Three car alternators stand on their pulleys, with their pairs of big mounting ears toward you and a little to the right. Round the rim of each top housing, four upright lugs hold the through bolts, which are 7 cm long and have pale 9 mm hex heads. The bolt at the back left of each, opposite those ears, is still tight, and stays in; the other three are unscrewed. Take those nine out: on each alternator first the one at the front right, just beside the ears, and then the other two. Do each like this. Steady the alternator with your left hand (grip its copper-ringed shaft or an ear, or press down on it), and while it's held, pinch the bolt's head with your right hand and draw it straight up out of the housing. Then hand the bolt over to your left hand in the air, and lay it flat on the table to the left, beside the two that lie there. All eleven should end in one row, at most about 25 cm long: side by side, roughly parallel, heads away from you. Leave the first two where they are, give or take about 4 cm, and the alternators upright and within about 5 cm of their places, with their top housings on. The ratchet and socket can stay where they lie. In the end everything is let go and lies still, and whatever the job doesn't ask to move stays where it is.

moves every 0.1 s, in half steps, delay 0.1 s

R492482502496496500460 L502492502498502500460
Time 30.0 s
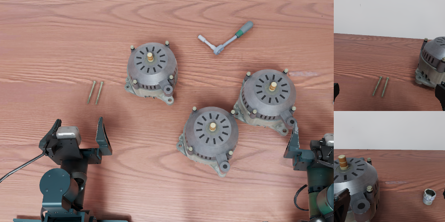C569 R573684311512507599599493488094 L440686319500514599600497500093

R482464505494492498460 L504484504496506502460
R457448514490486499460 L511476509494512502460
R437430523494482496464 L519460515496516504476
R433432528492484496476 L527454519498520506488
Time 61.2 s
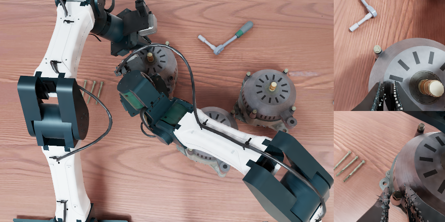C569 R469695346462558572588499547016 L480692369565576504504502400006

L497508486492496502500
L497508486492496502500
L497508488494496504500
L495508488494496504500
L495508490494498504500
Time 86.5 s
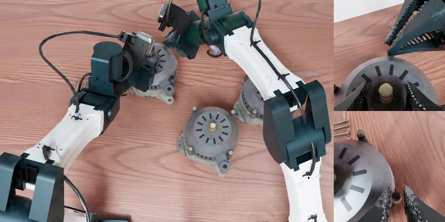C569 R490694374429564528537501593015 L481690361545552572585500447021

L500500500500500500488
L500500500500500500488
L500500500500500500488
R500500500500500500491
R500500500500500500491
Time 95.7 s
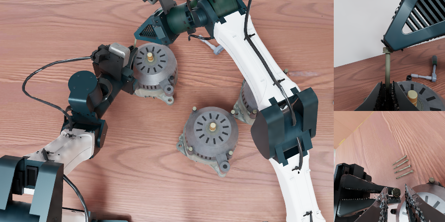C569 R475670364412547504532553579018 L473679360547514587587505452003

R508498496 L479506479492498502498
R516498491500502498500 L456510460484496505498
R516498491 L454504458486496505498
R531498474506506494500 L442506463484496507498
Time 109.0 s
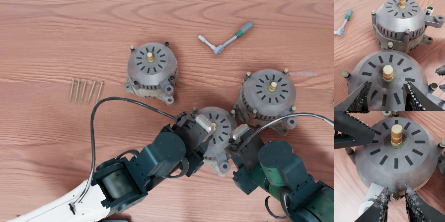C569 R526690299452564560578500562018 L512683308562552558568501427029

hold
hold
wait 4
R498502500 L506508506
R498506500 L513514511
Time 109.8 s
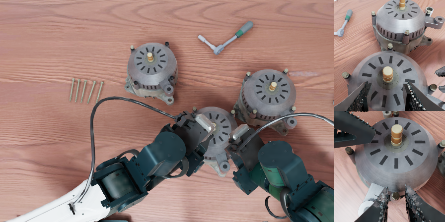C569 R526690299452564560578500562018 L512683308563552558568500427029

R500510500 L519522515
R500514500 L521524515
R500512500 L517520513
R500510500 L513518511
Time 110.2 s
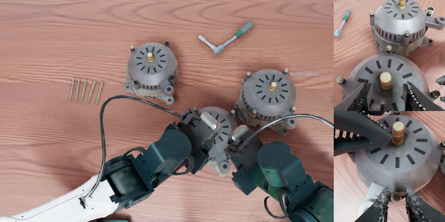C569 R526691299452564560578500562018 L515686310563552558568500427029

R502510502 L511516511
R502510502 L511516513
R502508500 L507514510
R502508500 L507514510
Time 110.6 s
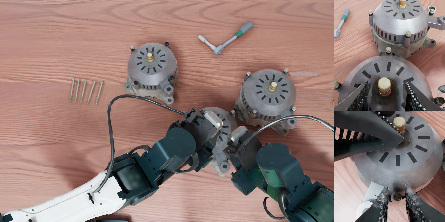C569 R526693299452564560578500562018 L517688312562552558568500427029

R500510502 L509512512
R500508502 L509512510
R502504500 L506510506
L504504504
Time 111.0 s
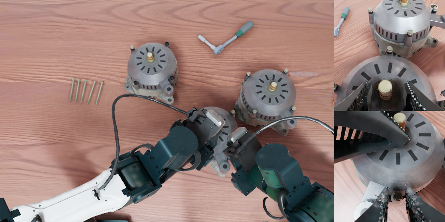C569 R526694299452564560578500562018 L518689313562553558568501427029

L504502504
L504502504
L504504504
L502504502
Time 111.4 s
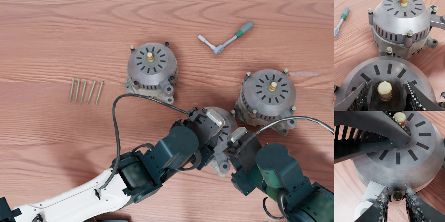C569 R526694299452564560578500562018 L518689313562552558568500427029

hold
hold
hold
R502502500
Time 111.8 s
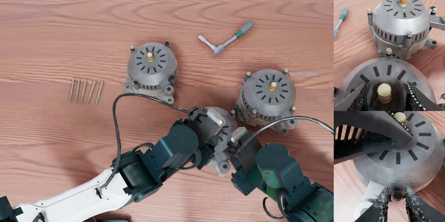C569 R526694299452564560578500562018 L518689313563552558568500427029

R502504502
R502504500
hold
hold
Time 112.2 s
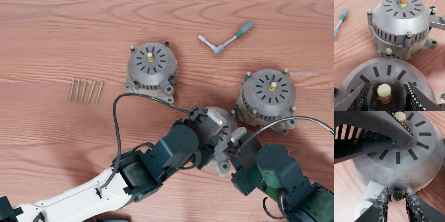C569 R526694299452564560578500562018 L518689313563552558568500426029

hold
hold
hold
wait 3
L498502500500500500470
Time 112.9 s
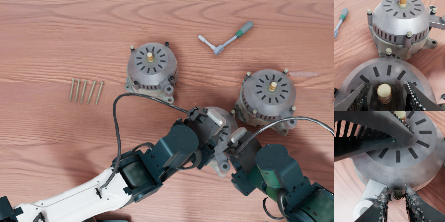C569 R526695299452564560578500562018 L518689313563552558568500426029

L498502500500500500470
L500502498500502500488
L502502496500502500488
L502504496500502500488
R500500502502500500488 L502502496
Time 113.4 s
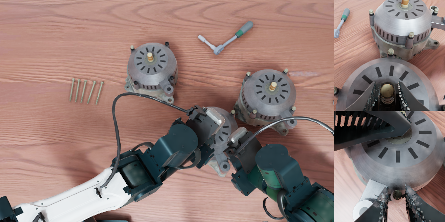C569 R526695299452564560578500562018 L518689314562552559568500427013

R500500502502500500488 L502504496
L502504496
L502504496
L502502496
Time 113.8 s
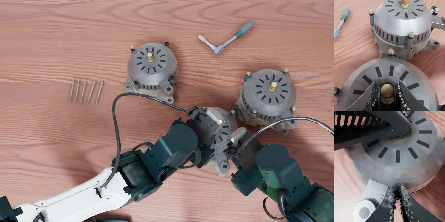C569 R526695299452564560578500562008 L518689314562552559568500427013

L502504496
L502504496
L502504496
L502504496
L502504496
L502504496
L502504496
L502504496
L502504496
R500494500 L502504496
R498490500 L502504496
R498478502502500502500 L502504496
R498468502 L502502496
R496454504 L502504496
R494440506 L502502496
R494432506504500504500 L502504496
R494430506504500504500 L502504496
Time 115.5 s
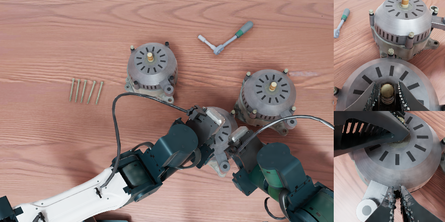C569 R526692299453564560578499562008 L518689314562552559568500427013

R494430506 L502504496
R494428506 L502502496
R494428506 L502504496
R494428506 L502504496
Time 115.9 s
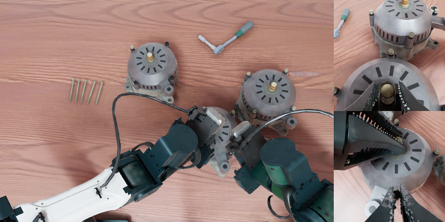C569 R526683299452564560578499562008 L518689314562552559568500427013

R494432506 L502502496
R496432504 L502504496
R498452502 L502504496
R498468500500500502500 L502504496
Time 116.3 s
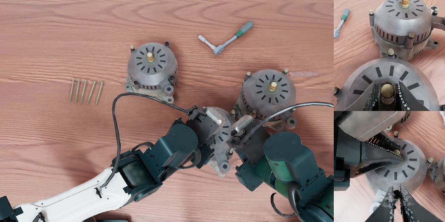C569 R526675299452564560578499562008 L518689314562552559568500427013

R496474502494498502500 L495492490502500498514
R490466509488494507500 L489480487506498496512
R473456527479492517500 L471464478513492487509
R456454538469488528500 L452454471521484479500
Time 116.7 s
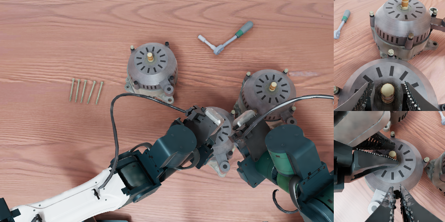C569 R527674301454567558579502561008 L517687313563550560568500427024

R442458547464488534500 L440456469527478475500
R436462546462490538500 L437466477527474473500
R447466527472492532500 L449486489517476481500
R451466523476494531500 L458498496511478487500
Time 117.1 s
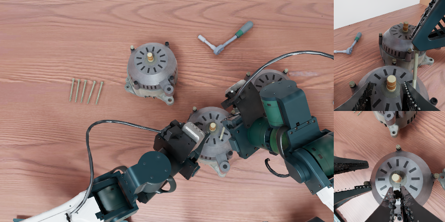C569 R521673310446572544577522559008 L510679308565529570573500431024

R455466524480498529500 L466500500511480489500
R457472528479500525500 L470500500511484489500
R461474524483500523500 L472502500510486491500
R469470520487500521500 L476504497506490494500
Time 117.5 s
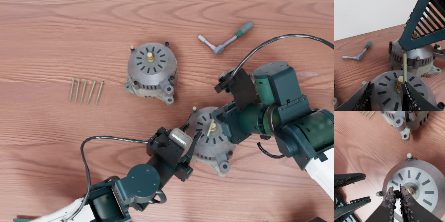C569 R516672314439571536575535556008 L506678308562520576577499437024

R473472517491500517500 L484506499506492498500
R473474515493500514500 L490504501504494500500
R475478515493500514500 L494508500504496502500
R475478515493500512500 L496512500
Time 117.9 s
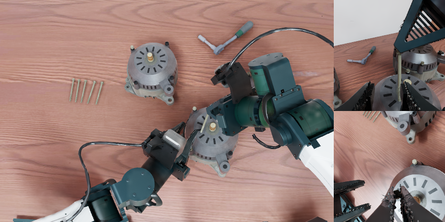C569 R514673317436570533574543553008 L504677309560514579580498440024

R475478515493500512500 L496514500504496504500
R475478513495500512500 L496514502504496504500
R478476509499500510500 L494514500
R482474505499500510500 L494514498
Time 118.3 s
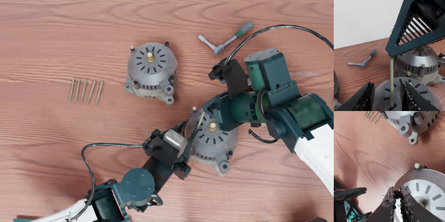C569 R512673319435569531573547550008 L505677309560511580580499440024

R486474505500500508500 L492510498
R486476505500498508500 L494510498
R486476503500498508500 L496508498
R486476503500498508500 L498504496
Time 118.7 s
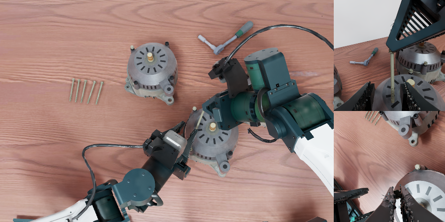C569 R512673319435569531573548549008 L504678310559512580581501441024

R488480503500498506500
R492486500
R494494500
hold
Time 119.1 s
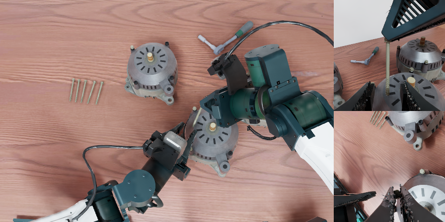C569 R510670320432567531572549549008 L504678309558513580581501441024

hold
hold
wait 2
L507502512
L511504521
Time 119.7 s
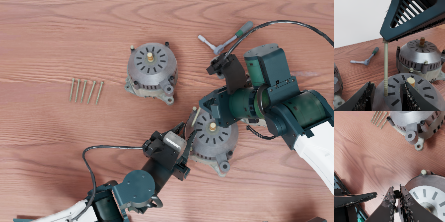C569 R510670320432566531571550550008 L504678309558512580581501441024

L520504531
L524500539
L526492535
L528474529502504494500
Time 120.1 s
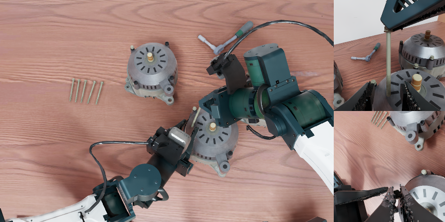C569 R510670320432566531571550550008 L505682313557515581582503442024

L523472521502504492500
L519474519504502492500
L515474515504502492500
L513476513502502494500
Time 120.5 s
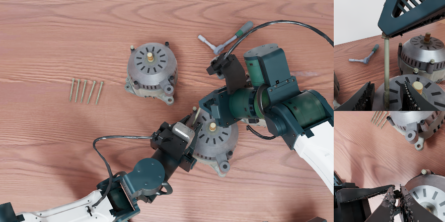C569 R510670320432567531571550549008 L507682315558515580581502441024

L511474513502502494500
L511474513502500494500
L511474513502500494500
L508484508
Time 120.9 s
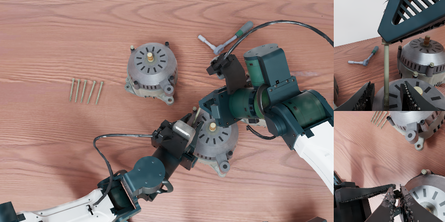C569 R510670320432567531571550549008 L508681315558514580581501441024

L504496504500502498476
L502502502500500500476
L502500502500500500493
hold
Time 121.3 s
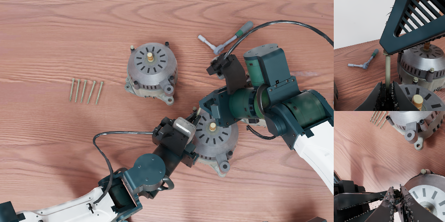C569 R510670320432567531571550549008 L508679316558513580581500441003

hold
hold
R500500498500498500511
R500500498500498500511
R500498498500498500507
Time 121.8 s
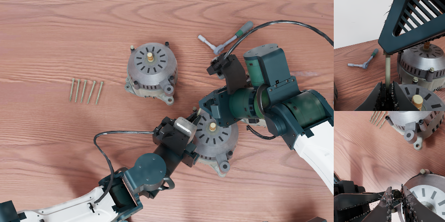C569 R510670320432567531572550549014 L509680316558513580581501441003

L498496500
L498496500
L498496500
R504498500500502500500 L469500490496498502498
